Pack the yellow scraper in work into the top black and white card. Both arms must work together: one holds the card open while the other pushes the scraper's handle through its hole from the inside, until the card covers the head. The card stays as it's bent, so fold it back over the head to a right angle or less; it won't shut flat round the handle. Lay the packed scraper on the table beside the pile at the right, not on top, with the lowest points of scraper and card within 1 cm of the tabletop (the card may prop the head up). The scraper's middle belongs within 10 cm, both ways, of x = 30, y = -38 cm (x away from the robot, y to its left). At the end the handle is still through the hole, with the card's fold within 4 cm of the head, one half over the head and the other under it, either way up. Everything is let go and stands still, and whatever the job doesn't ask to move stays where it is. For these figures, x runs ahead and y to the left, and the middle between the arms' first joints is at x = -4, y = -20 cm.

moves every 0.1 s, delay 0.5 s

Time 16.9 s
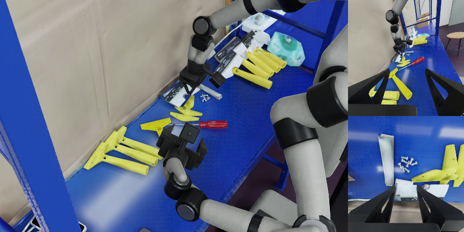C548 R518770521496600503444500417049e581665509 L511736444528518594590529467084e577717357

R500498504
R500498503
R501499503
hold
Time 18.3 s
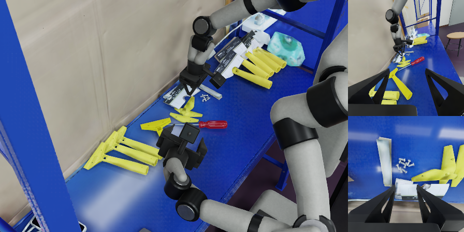C548 R518769519496600502445500417049e582665509 L511736444528518594590529467084e577717357

hold
hold
R499501497
R499502496
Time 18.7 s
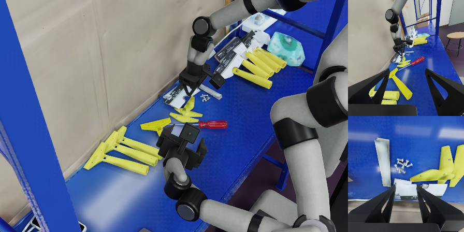C548 R518769519496600503445500417049e582665509 L511736444528518594590529467084e577717357

R500503497
R501505498
R501505498
R500503498
R500503498
R501503498
R501503498
R501503498
R501502498
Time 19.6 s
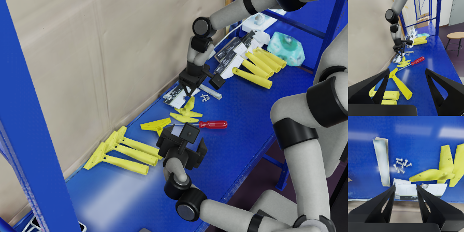C548 R517770518495600503444500417049e582665509 L511736444528518594590529467084e577717357

hold
hold
hold
R499498501
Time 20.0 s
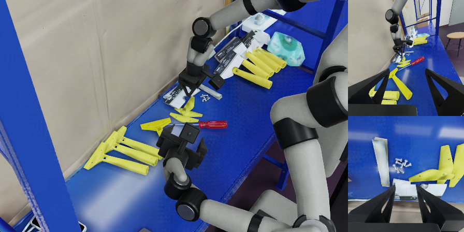C548 R517770518496600503444500417049e581665509 L511736444528518594590529467084e577717357

R498496502
R500496501500500500507
R502497499500500500507
R502500498
R500500503
R500501505
R500501504
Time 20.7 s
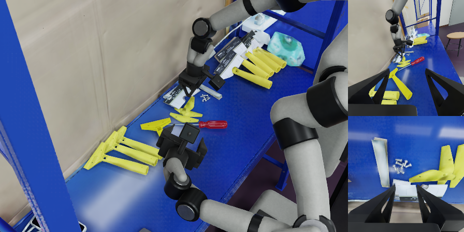C548 R517770519496600503444500417052e581665509 L511736444528518594590529467084e577717357

R501501502
hold
hold
hold
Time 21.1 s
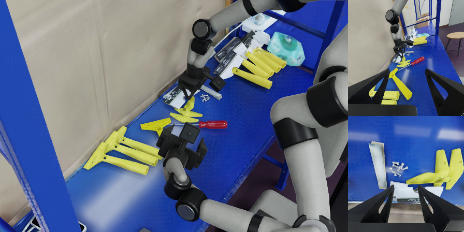C548 R517770517496600502445499416056e581665509 L511736444528518594590529467084e577717357

hold
hold
hold
R500501500500501500494
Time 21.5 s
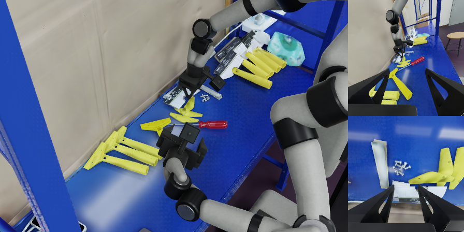C548 R518771518496600503445500417056e582665509 L511736444528518594590529467084e577717357

R500501500500501500494
R499500499500500501485
R499500500500500501489
R499499499500500500494
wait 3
R500500500500500500507
